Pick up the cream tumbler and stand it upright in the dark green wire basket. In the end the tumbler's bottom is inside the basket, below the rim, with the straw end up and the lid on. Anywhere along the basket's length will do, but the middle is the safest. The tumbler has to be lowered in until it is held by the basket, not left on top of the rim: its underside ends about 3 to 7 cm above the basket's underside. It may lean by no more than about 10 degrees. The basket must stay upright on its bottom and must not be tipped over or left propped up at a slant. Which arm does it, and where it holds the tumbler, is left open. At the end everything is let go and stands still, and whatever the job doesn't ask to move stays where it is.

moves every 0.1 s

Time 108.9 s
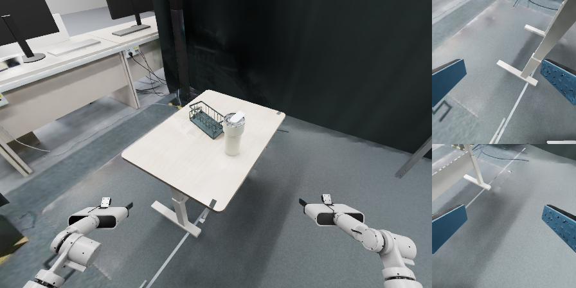C543 R599695364500565576600502499094e600643235 L395697366501568574600500498094e386643238 E500543

L506495504502502500500e497500500 B500500499
L524478513509510500500e488499500
L547461518516518499500e478497498
L566450513519523497500e471496499
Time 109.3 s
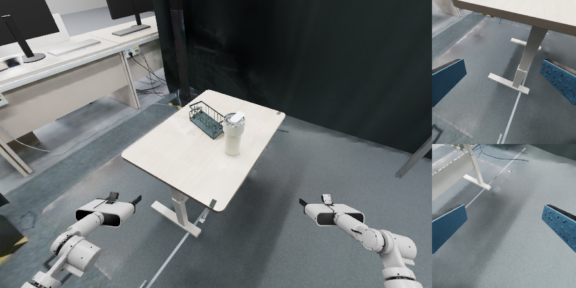C543 R599695364500565576600502499094e600643234 L410686370518555582598499480094e380643238 E500543

L579445500520527496500e468494499
L582446483519527494500e468492498
L575453471516525492500e471492498
L558464469512520493500e477493499
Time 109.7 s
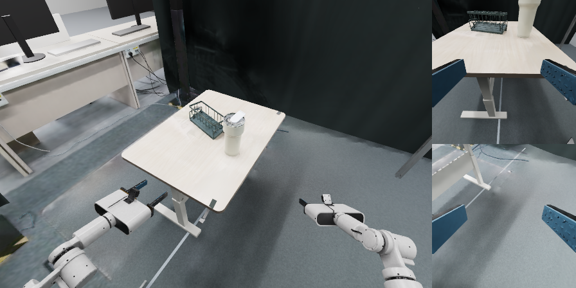C543 R599695364500565576600502499094e600643234 L443664362553529579583499445094e368640237 E500543

L533478478507512495500e485495500
L512492491503504499500e494498500
L502498498
L501498499
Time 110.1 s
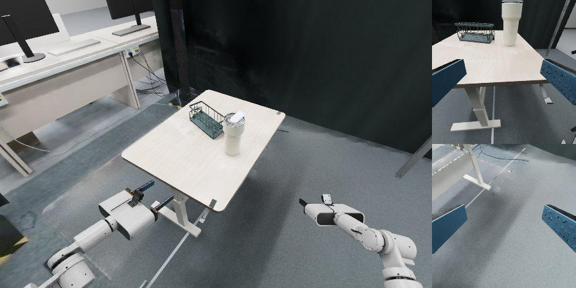C543 R599695364500565576600502499094e600643235 L448660358559524577580499439094e365639237 E500543

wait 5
B505500496
B510500492
B514500489
B517500487
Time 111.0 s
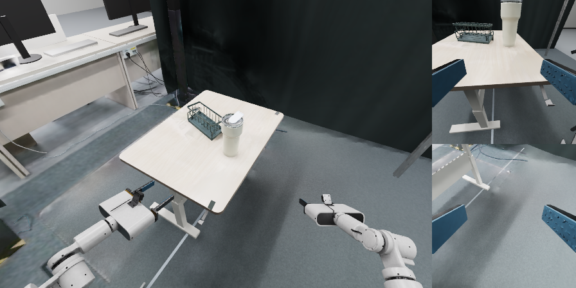C543 R600695364500565576600502498094e600643235 L449660359559524577579499439094e365639238 E500543

B518500486
B519500486
B519500485
B519500485
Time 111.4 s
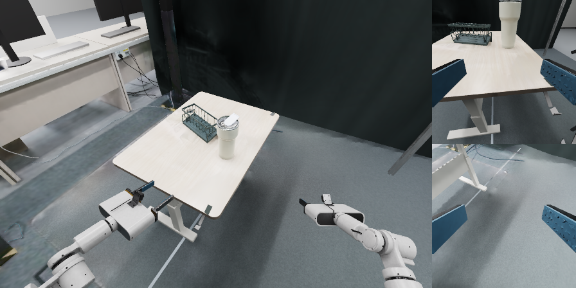C543 R601691371499565576600502500094e604640241 L451656363558524578580499440094e369635241 E500543

B519500485
B519500485
B519500486
B519500486
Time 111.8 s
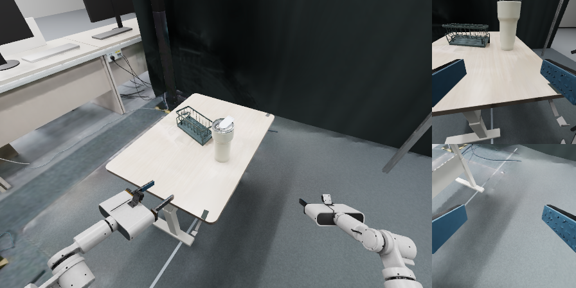C543 R605697365498565576600502500094e608645236 L454662357558524578580499441094e373641234 E500543

B519499486
B519499486
B519499485
B519499485
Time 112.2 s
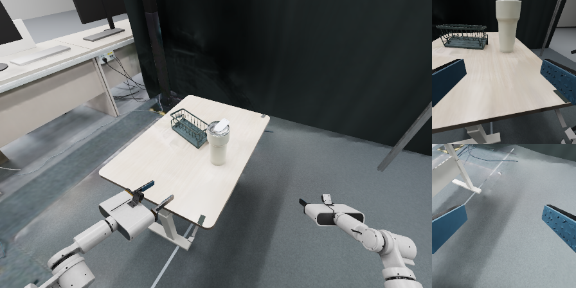C544 R603695370498565576600502501094e607644240 L453660360557524578581499441094e372639237 E500543

B519499485
B519499485
B519500486
B519500486
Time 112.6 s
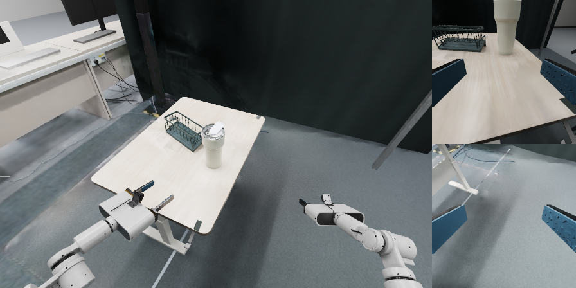C543 R605688370499565576600502500094e607637240 L454653361558524578580499441094e373632239 E500543

B519500486
B519499485
B519499485
B519499485
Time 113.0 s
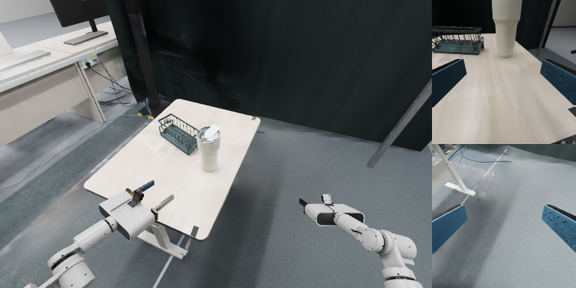C543 R602692368499565576600502500094e605641239 L451657360558524578580499440094e370636238 E500543

B519499485
B519499486
B519499486
B519499486
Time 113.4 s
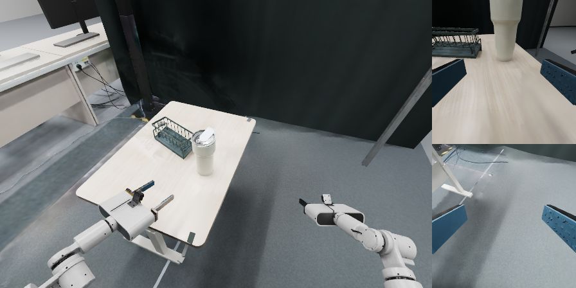C543 R603692368499565576600502500094e606640238 L452657359558524578580499440094e371636237 E500543

B519500485
B519500485
B519500485
B519499485
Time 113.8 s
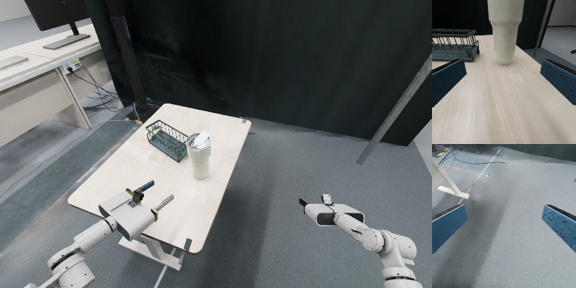C543 R602693368499565576600502500094e605642238 L451658359558524578580499440094e370637237 E500543

B519499486
B519499486
B519499486
B519500485
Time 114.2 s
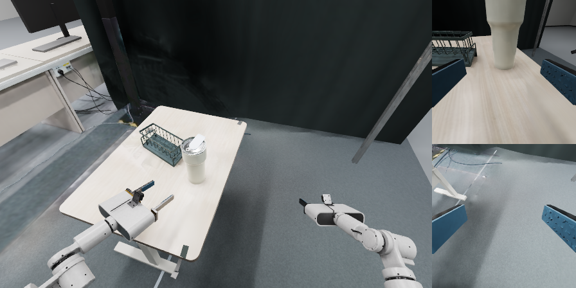C543 R601694370498565576600502500094e604643240 L450660361558524578581499441094e369638238 E500543

B514500489
B509500493
hold
hold
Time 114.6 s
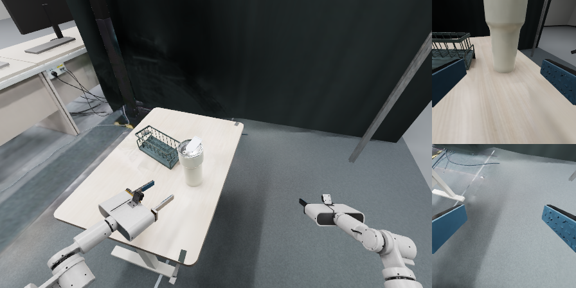C543 R606695371498565576600502501094e610644241 L455660361557524578581499441094e375639238 E500543

hold
hold
hold
L505502509e505502508
L519505526502500498500e521506523
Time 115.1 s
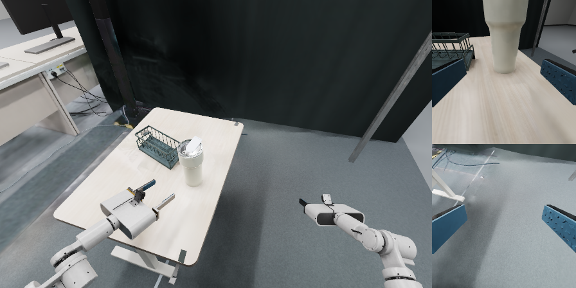C543 R606695371498565576600502501094e610644241 L457662364557524579581500441094e377640240 E500543

L531503537503500497500e534508532
L527499530503501498500e529505527
L512497513e512501512
L502499503
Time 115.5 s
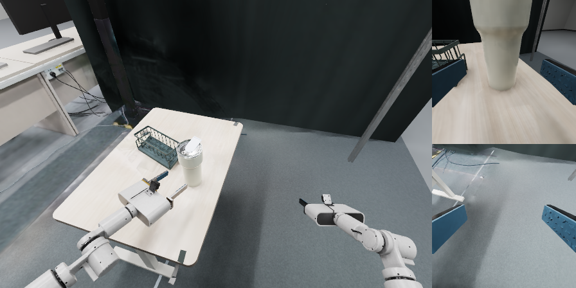C543 R606695371498565576600502501094e610644241 L466661373559520579580500440094e386642249 E500543

L500500500
hold
hold
L504501505
L507502510
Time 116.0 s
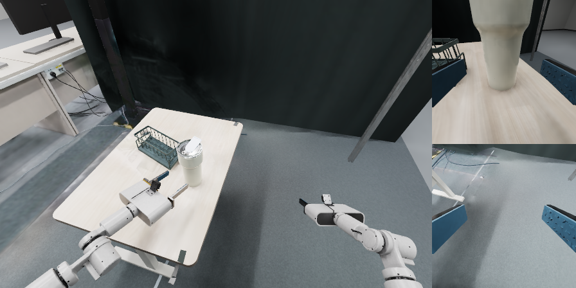C543 R606695371498565576600502501094e610644241 L466662374559520579580500440094e387642250 E500543

L507501512
L507501512
L507501512
L508501511
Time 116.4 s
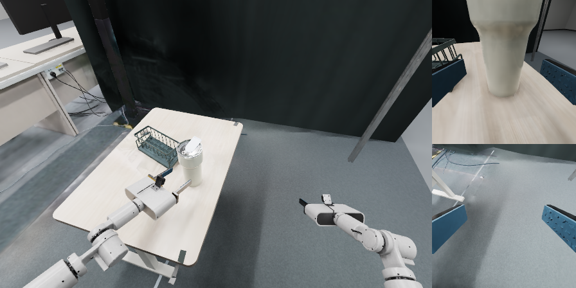C543 R606695371498565576600502501094e610644241 L469663380558520579580500441094e391641255 E500543

L508501511
L507501511
L507500511
L508499511
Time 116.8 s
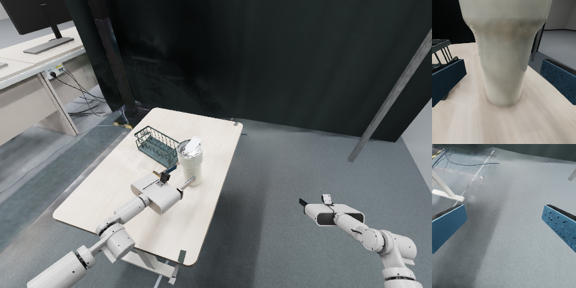C543 R606695371498565576600502501094e610644241 L473664384558520579580500440094e394641260 E500543

L508499511
L508499510
L507499509
L506500508
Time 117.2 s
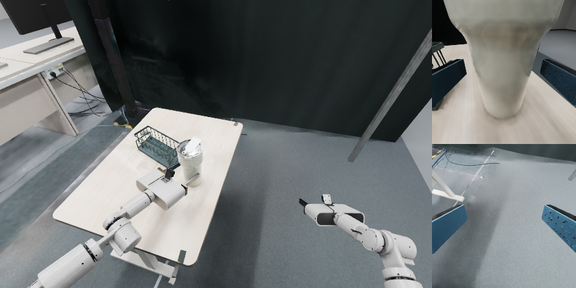C543 R606695371498565576600502501094e610644241 L476664388559520579580500440094e398640264 E500543

L505499508
L505499507
L505499506
L504500505
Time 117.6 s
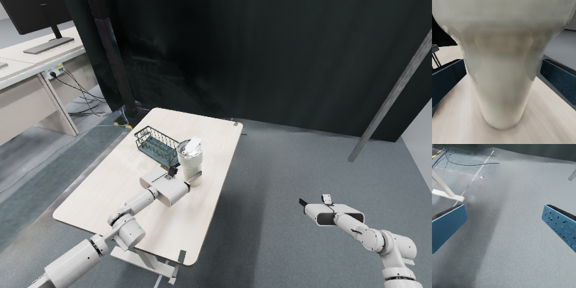C543 R606695371498565576600502501094e610644241 L478664391559520578580500440094e400639267 E500543

L503500505
L503499504
L503499503
L502500503
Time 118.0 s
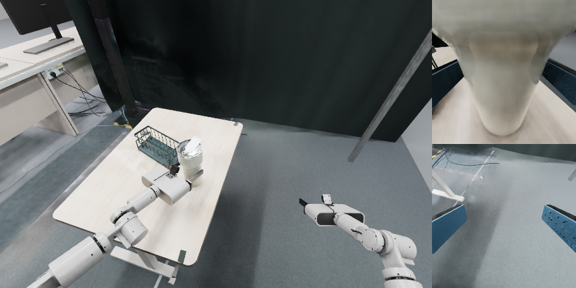C543 R606695371498565576600502501094e610644241 L479664393559520578580500440094e401639268 E500543

L502500503
L501500502500500500460
L500499501500500500460
L500499500500500500460
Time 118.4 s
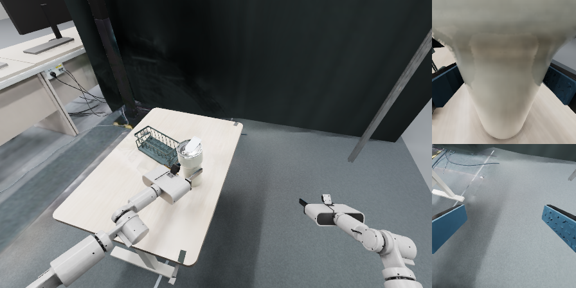C543 R606695371498565576600502501094e610644241 L480664393559520578580500440082e402638269 E500543

L500500499500500500460
L500500500500499500460
L500500500500500500460
L500494500
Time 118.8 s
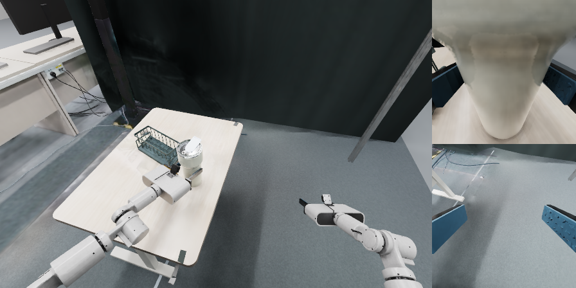C543 R606695371498565576600502501094e610644241 L480664393558520579580500440082e402638269 E500543

L500488500
L500489500
L500495500
hold
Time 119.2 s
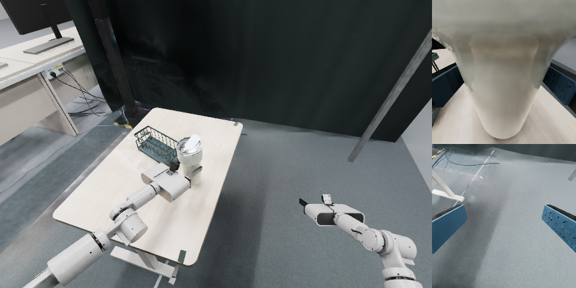C543 R606695371498565576600502501094e610644241 L480661393558521579580500440082e400638270 E500543

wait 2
L497490504e499499502
L492469511500498500490e493496509
L488447516500496499490e487492516
L485437514501497501490e484489519
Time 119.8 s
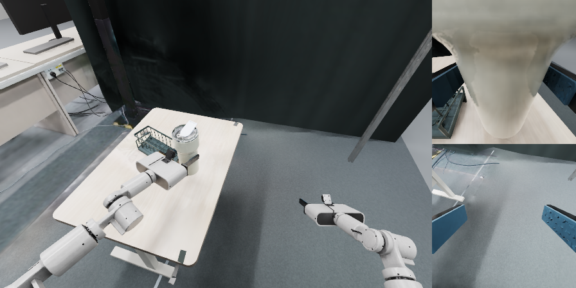C543 R606695371498565576600502501094e610644241 L476645398556521580582499443082e397636273 E500543

L487442508e485489518
L493462502e490492512
L497486501e496497504
L499498500
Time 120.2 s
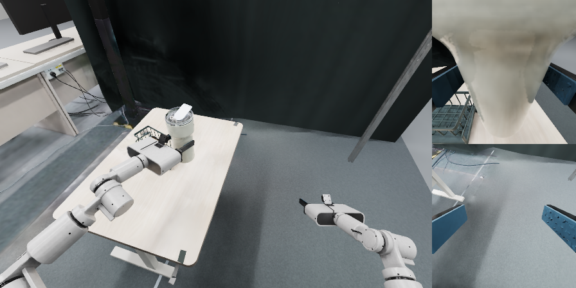C543 R606695371498565576600502501094e610644241 L473632399556521581582499443082e393633278 E500543

hold
hold
hold
L493501509500498501490e502499503
L475505530500495502490e498492512
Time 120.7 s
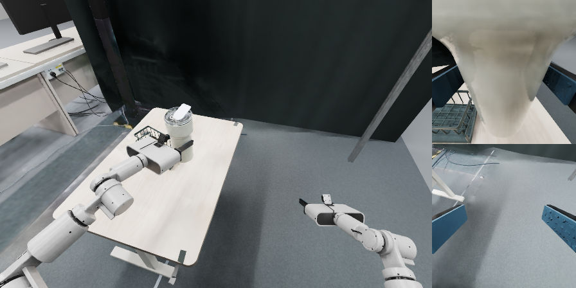C543 R606695371498565576600502501094e610644241 L470633403553522582584499445082e393632280 E500543

L453506552500491501490e493483523
L435502564500488500490e490478529
L427496563500487499490e490475529
L434491551500489498490e492477524
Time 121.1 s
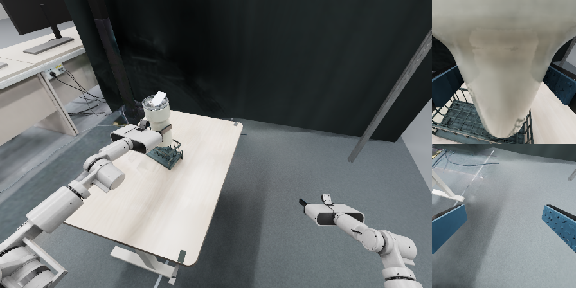C543 R603692368498565576600502501094e607640238 L439631425538522590592499461082e387621287 E500543

L458492530500493499490e495485515
L484495511500497499490e498494506
L498498502
hold
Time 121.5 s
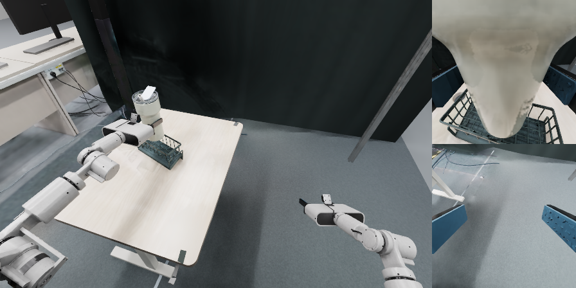C543 R603692368498565576600502501094e607640238 L432630430535522591594498465082e385617291 E500543

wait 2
L499505504
L499510507
L500507505
L500508502
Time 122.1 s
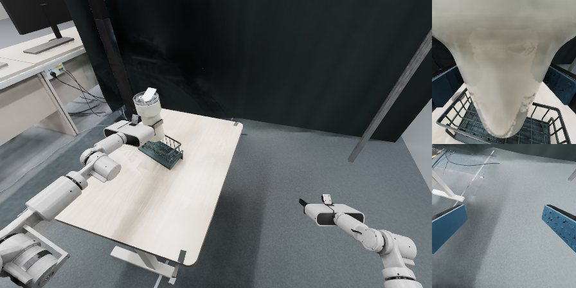C543 R603692368498565576600502501094e607640238 L431633432535522591594498465082e387616292 E500543

L500512501
L500513500
L501512500
L501511500
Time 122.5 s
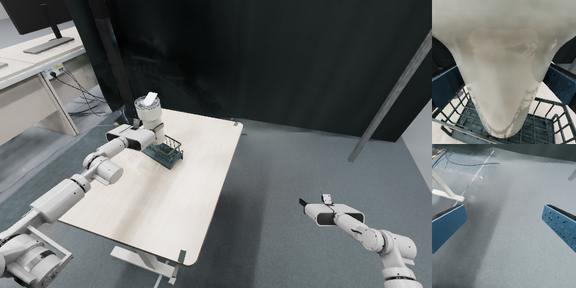C543 R603692368498565576600502501094e607640238 L431638433535522591594498465082e388617292 E500543

L500510500
L500508500
L500507500
L500507500
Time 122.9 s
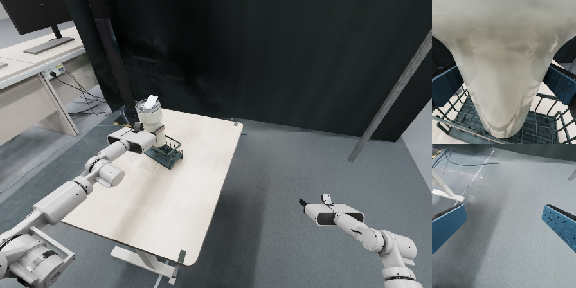C543 R603692368498565576600502501094e607640238 L431642432535522591594498465082e390617292 E500543

L500506500
L500506500
L501506500
L501505500
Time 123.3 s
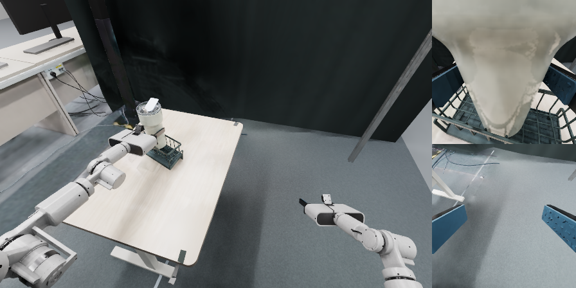C543 R603692368498565576600502501094e607640238 L431645432535522591594498465082e390617292 E500543

L500504500
L500503500
L500503500
L500503501
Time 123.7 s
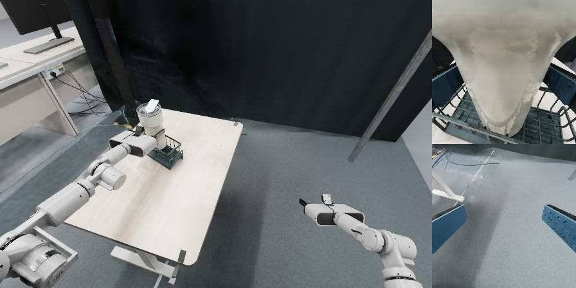C543 R603692368498565576600502501094e607640238 L431646432534522591594498465082e391617292 E500543

L500503501
L501502500
L501502500
L500502500
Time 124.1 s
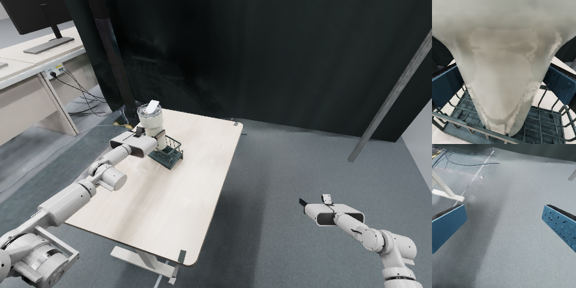C543 R603692368498565576600502501094e607640238 L431647433535522591594498465082e392617292 E500543

L500503500
L500503500
L500502500
L500502500
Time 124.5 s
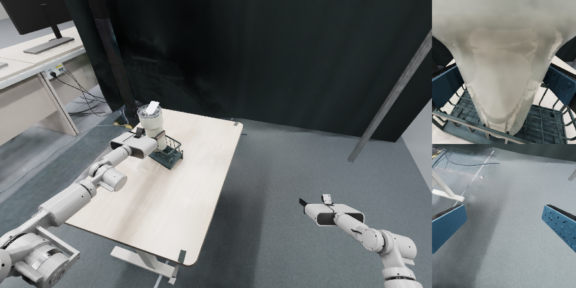C543 R603692368498565576600502501094e607640238 L431648433534522591594498465082e392617292 E500543

L500502500
L500502500
hold
hold
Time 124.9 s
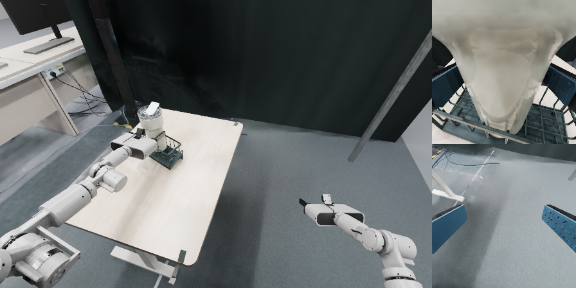C543 R603692368498565576600502501094e607640238 L431649433534522591594498465082e392617292 E500543

hold
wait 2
L501500500500500500514
L501500500500500500513
L500500500500500500509
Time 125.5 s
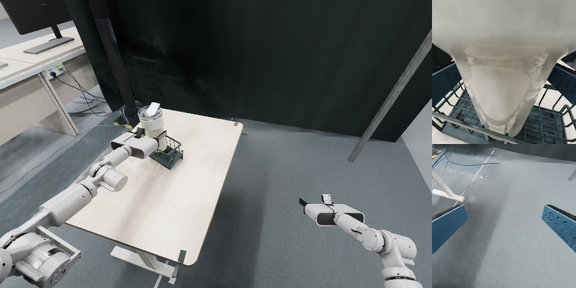C543 R603692368498565576600502501094e607640238 L432648433535522591594498465094e392617292 E500543

hold
hold
hold
L498500494
L496500489
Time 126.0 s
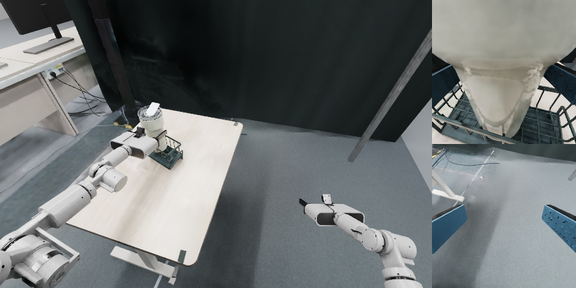C543 R603692368498565576600502501094e607640238 L432647431535521591593498465094e391618291 E500543

L494503487
L494502487
L494501487
L494502487
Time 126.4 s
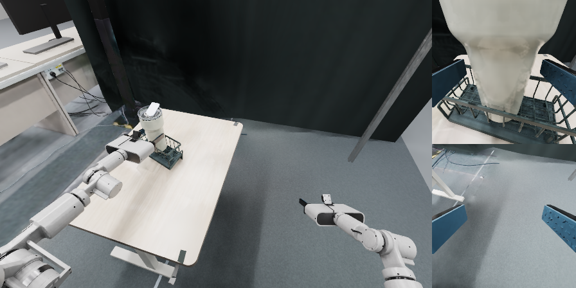C543 R603692368498565576600502501094e607640238 L429647426535521591594498465094e388623285 E500543

L495502487
L496501489
L496497491
L496494491
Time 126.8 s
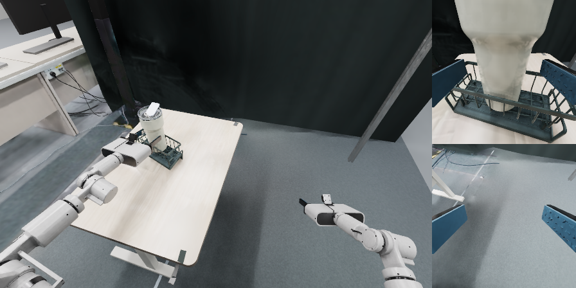C543 R603692368498565576600502501094e607640238 L427646421535521591594498465094e385625280 E500543

L496493490
L495492490
L496492490
L496493490
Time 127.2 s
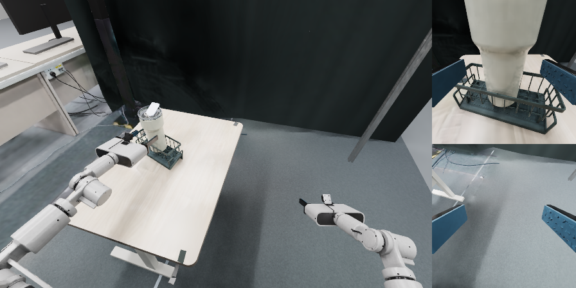C543 R603692368498565576600502501094e607640238 L426642417535521591594498465094e381627277 E500543

L496493490
L496493491
L498497495
hold
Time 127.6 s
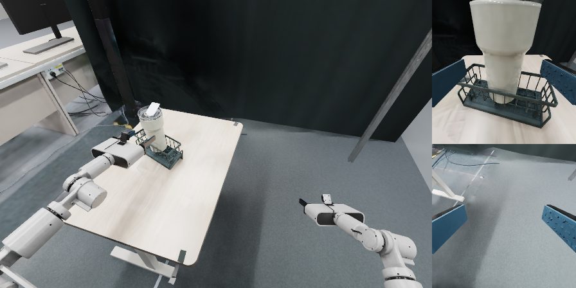C543 R603692368498565576600502501094e607640238 L424640414535521591594498465094e379627274 E500543

hold
hold
hold
hold
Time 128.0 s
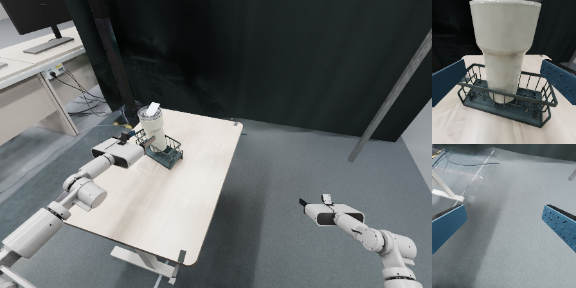C543 R603692368498565576600502501094e607640238 L424640414535521591594498465094e379627274 E500543

hold
hold
hold
hold
